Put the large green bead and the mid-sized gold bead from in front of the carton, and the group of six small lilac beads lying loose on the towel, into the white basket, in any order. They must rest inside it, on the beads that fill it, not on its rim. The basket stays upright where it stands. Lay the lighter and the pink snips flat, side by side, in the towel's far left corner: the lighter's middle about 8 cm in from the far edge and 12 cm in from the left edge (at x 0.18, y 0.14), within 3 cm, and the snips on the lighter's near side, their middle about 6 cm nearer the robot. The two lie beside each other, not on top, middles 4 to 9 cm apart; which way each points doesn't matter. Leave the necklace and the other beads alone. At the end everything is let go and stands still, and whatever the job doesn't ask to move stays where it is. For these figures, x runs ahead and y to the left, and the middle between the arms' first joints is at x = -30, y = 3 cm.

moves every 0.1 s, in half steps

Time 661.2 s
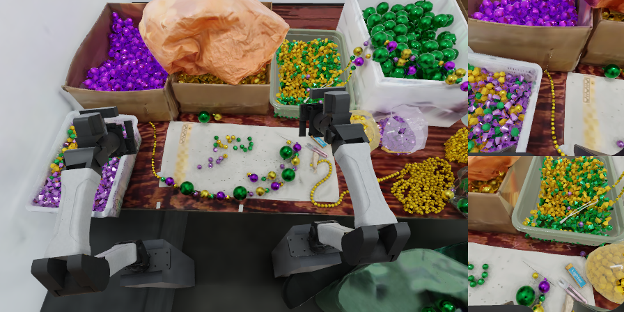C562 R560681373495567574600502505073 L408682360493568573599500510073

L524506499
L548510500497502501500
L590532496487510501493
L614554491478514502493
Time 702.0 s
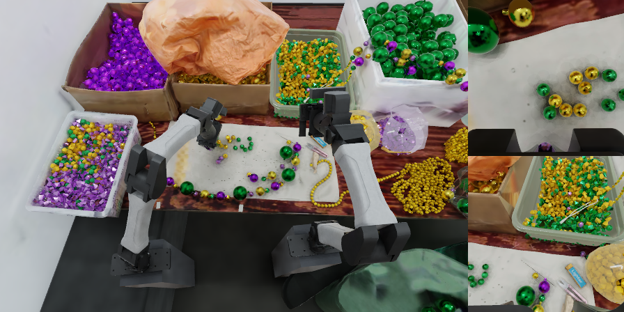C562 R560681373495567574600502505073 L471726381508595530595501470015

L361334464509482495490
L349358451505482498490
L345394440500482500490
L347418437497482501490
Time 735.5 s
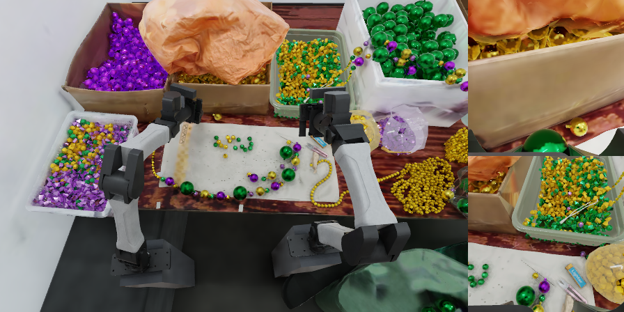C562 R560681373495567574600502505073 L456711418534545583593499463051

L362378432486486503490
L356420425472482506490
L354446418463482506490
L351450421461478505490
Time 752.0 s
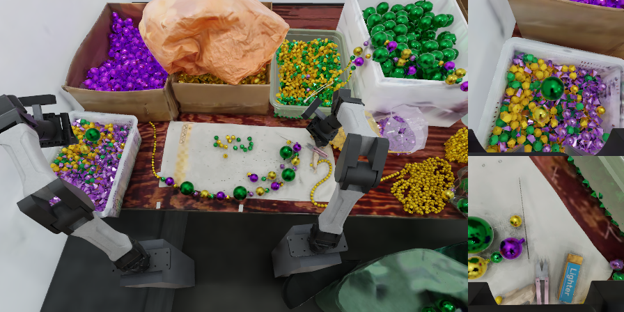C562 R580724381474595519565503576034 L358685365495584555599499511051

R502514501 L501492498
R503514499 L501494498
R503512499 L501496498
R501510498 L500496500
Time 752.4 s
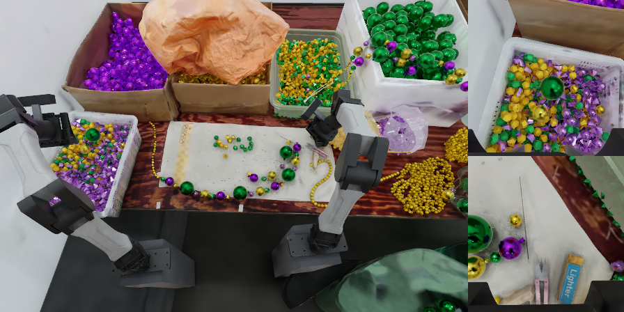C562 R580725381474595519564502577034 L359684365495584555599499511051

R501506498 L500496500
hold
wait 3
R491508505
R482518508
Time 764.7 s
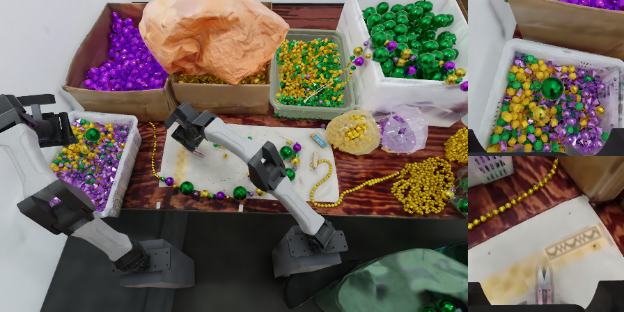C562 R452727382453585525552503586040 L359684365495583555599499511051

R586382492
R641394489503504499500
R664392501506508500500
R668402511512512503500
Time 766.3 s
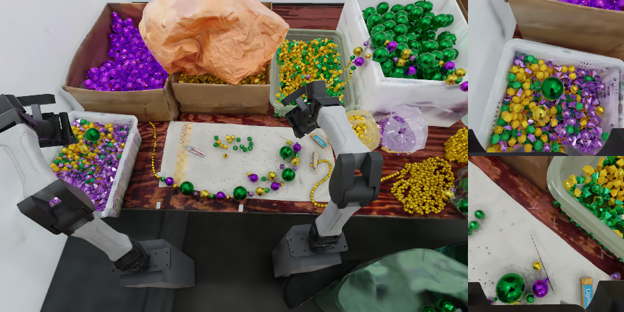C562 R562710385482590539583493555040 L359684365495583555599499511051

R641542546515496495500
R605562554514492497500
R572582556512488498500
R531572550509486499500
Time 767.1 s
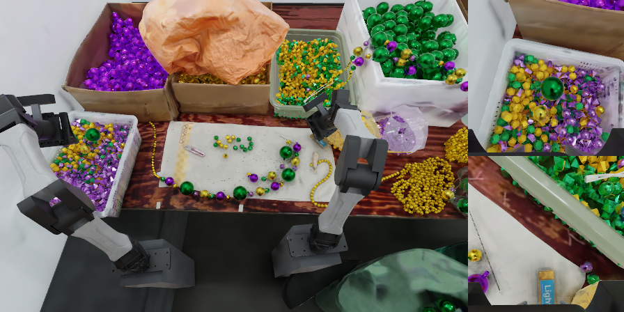C562 R581726392483590541584491554040 L359684365495583555599499511051

R496496520511494500500
R495496517508494501500
R496498516506494500500
R497498512506494500500
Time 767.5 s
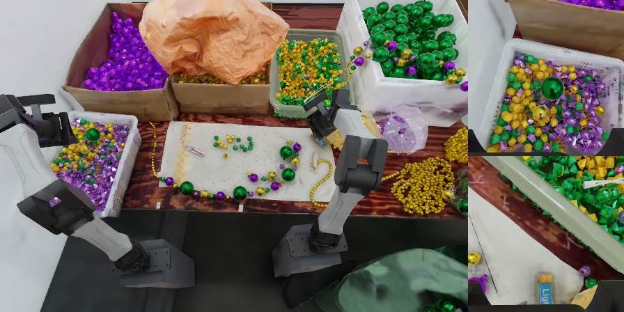C562 R581726393482588543583490555040 L359684365495583555599499511051

R498498510
R500500506
hold
hold
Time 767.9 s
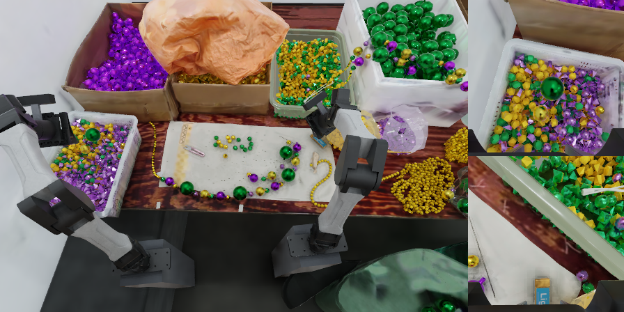C562 R581725395482587545582488556040 L359684365495583555599499511051

hold
R499502497
R499502497
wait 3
R495510507498498499500
R489518515498494499500
R487524521500490500500
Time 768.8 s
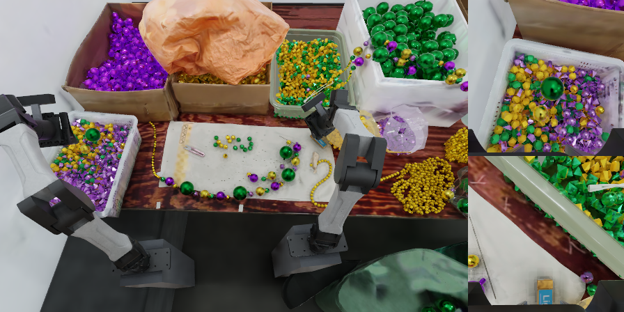C562 R580728394481589542581491557040 L359684365495583555599499511051

R488520530503488499500
R493508532507492499500
R497502533509494499500
R499496530512498498500
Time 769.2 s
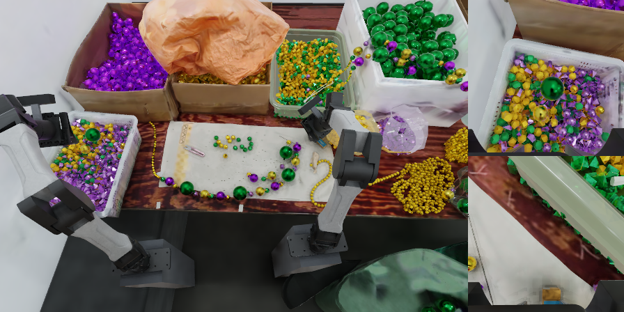C562 R578734395479590539579492560040 L359684365495583555599499511051

R499494528512498498500
R501496524509498499500
R499502517507498499500
R499508513
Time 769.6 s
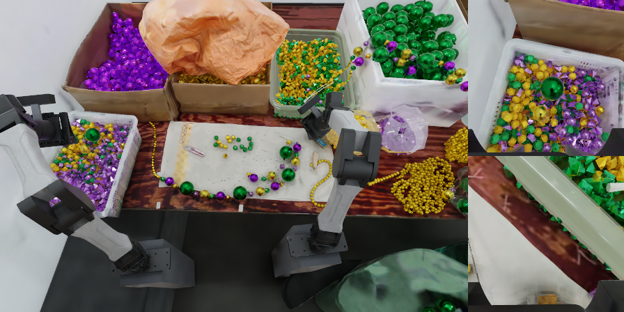C562 R578734397479589542579490560040 L359684365495583555599499511051

R500510511
R499510508
R500510504
R501506503
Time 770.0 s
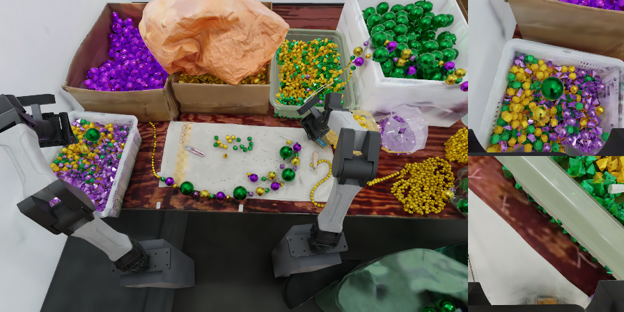C562 R578735398479588543579489561040 L359684365495583555599499511051

R501504503
R503504503
R503504503
R503502503
hold
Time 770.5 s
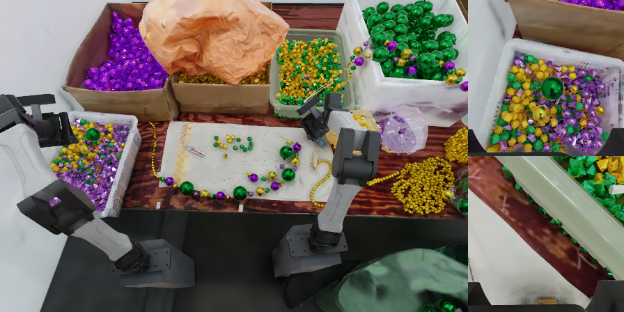C562 R578736398479588543579489561040 L359684365495583555599499511051

hold
hold
R502502501500500500460
R502502501500500500460
R501500498500502500474
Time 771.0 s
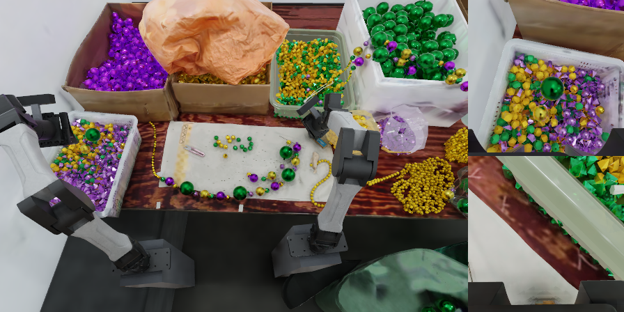C562 R578736398479588543578489561021 L359684365495583555599499511051

R501498498500500500480
R501498498500500500480
R501498498500502500480
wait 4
R501478498
R501458498
R489430491
R479402483
R439372481506498502490
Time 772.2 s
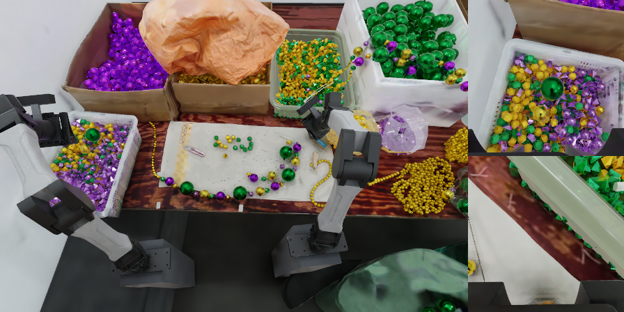C562 R577732396479589540578491561021 L359684365495583555599499511051

R399352482508494506490
R357366484511490511490
R338388483506488516490
R332420482505488519490
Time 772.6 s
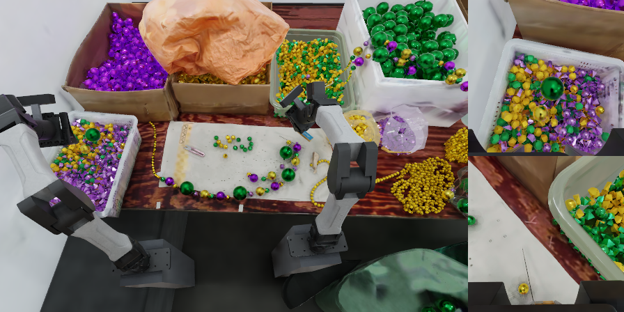C562 R554715394471586543573490568021 L359684365495583555599499511051

R333436485502490520490
R333444491505488524490
R328440502509488525490
R325446514512486529490
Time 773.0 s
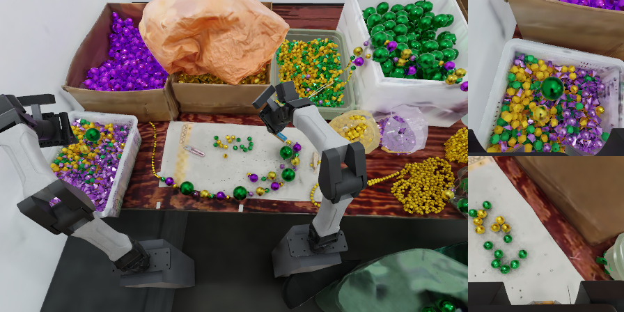C562 R528711391460583539566496575021 L359684365495583555599499511051

R320458523512486529490
R316474526509484530490
R314484525507484529490
R314488527508486527490
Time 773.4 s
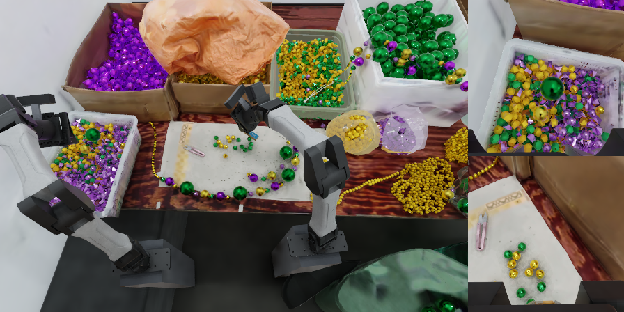C562 R500711392448577537558499582021 L359684365495583555599499511051

R313488529510486528490
R316494532509490525490
R319500534508492523490
R337512534506498518490
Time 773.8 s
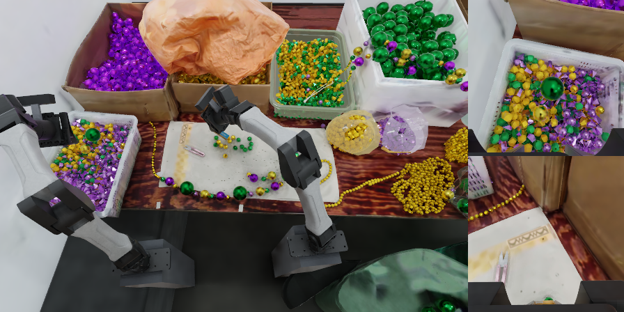C562 R471715396438571534550502586021 L359684365495583555599499511051

R354522533504502510490
R384534530503504508490
R407542526500506504490
R443550518497506501490
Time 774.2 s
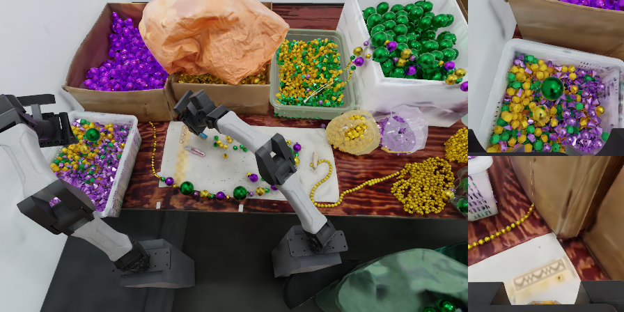C562 R451723400435567536549501587021 L359684365495583555599499511051

R462552513498506499490
R482542506496504498490
R487528505
R489504511502504505490
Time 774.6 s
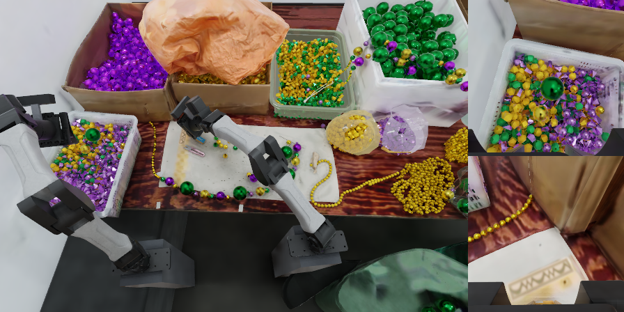C562 R448731400437569535550502586020 L359684365495583555599499511051

R490498509502504505490
R492500508
R494502504
R495504502499502502523
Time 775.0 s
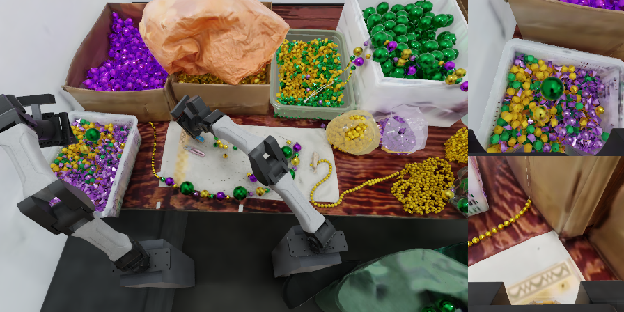C562 R448730401436568537551502586021 L359684365495583555599499511051

R496504500499500502524
R497504501499500502522
R497504501
R498506499
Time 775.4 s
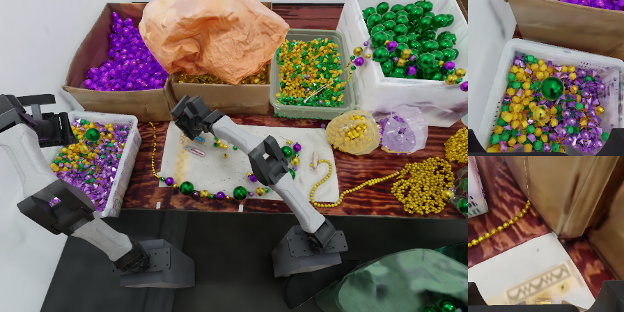C562 R447730402436567537552502586044 L359684365495583555599499511051

R498506499
hold
R498496499
R498492499
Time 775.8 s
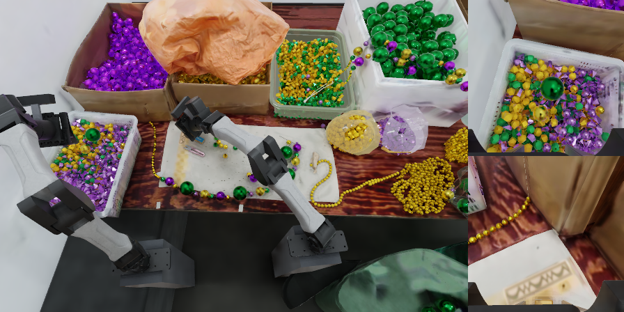C562 R448732401436568536552502586043 L359684365495583555599499511051

R498490499
R498490499
R498490499
R498492499
R500490500
R499492502
R499492502
R499492502
R499492502
R499492502
R499492502
R500492500
R500494500
R500494500
R500494500
R500496500
R500494500
R500494500
R500496500
R500496500
R500496500
R500496500
R500496500
R500496500
R503476499
R506456496
R509436495
R510420496
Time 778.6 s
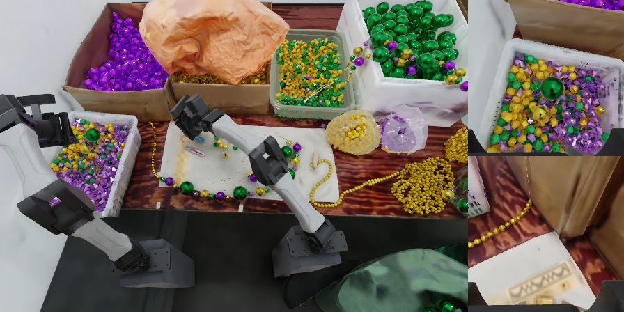C562 R448728401436568536551503586043 L359684365495583555599499511051

R522404489500502500500
R535400482499504497500
R574402463494514493500
R606406453493524491500
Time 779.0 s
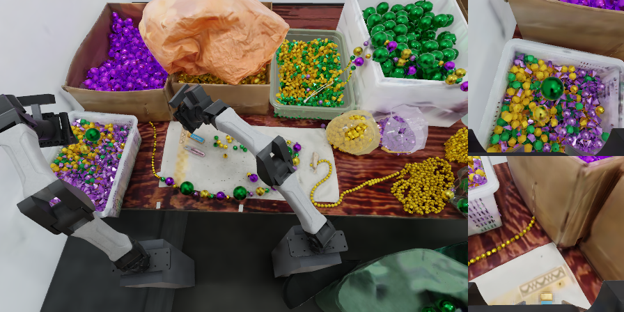C562 R452710397436567538552502585043 L359684365495583555599499511051

R637428446488534486500
R648444455490540487500
R637474468490538487500
R624500473488532486500
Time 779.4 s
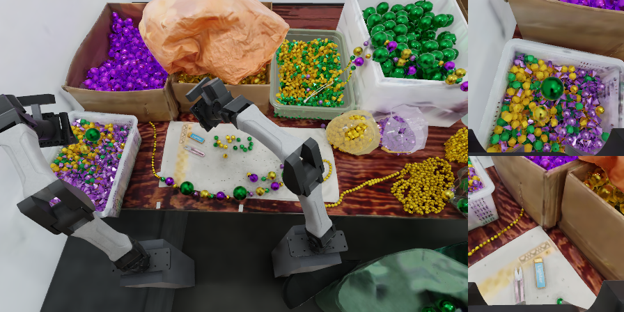C562 R472695389444569546565502576043 L359684365495583555599499511051

R592520482490524487500
R570530483489516489500
R544532488491510490500
R527528492492508492500
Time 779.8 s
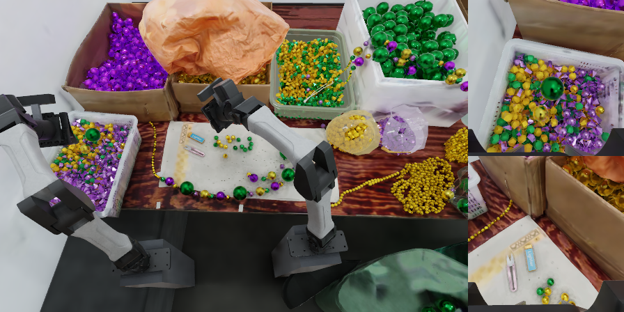C562 R480695387449571548569502572043 L359684365495583555599499511051

R519526497494506493500
R517524496493506495500
R517524496493506495500
R517524496493506495500
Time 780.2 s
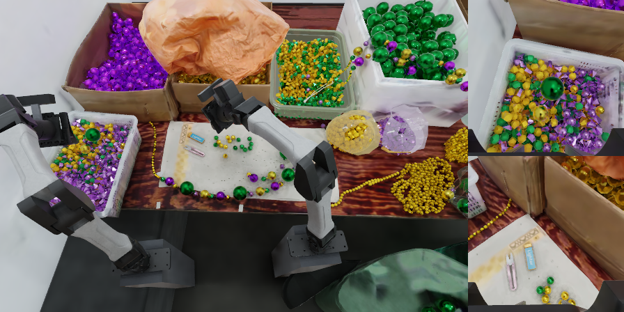C562 R481696387449572547570502571043 L359684365495583555599499511051

R516520498495504496500
R511512500
R506506500
hold
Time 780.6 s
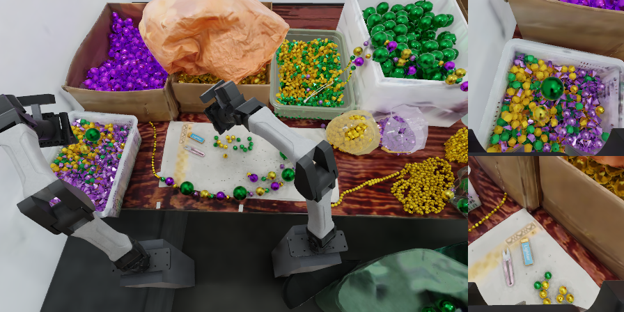C562 R483698387452574547571502570043 L359684365495583555599499511051

hold
hold
hold
hold
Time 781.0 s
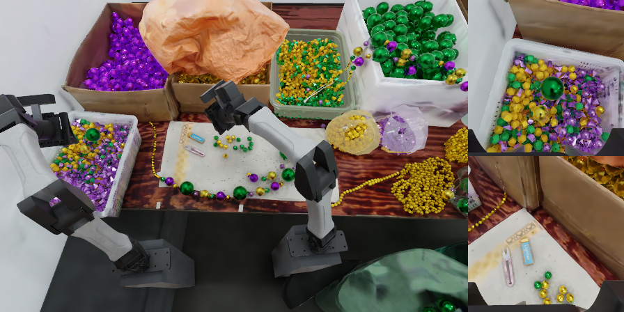C562 R483698387452574547571502570043 L359684365495583555599499511051

hold
hold
hold
hold
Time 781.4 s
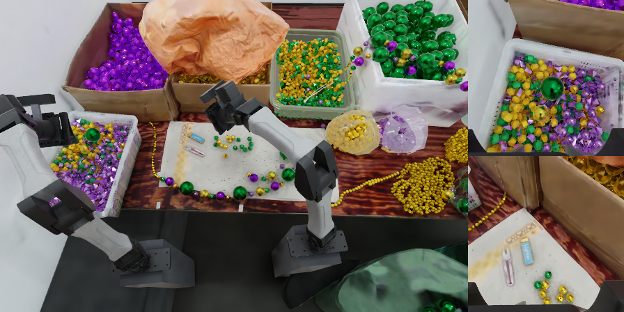C562 R483698387452574547571502570043 L359684365495583555599499511051

hold
hold
hold
hold
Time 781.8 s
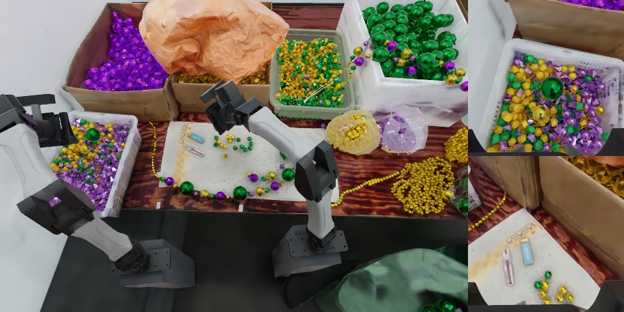C562 R483698387452574547571502570043 L359684365495583555599499511051

done
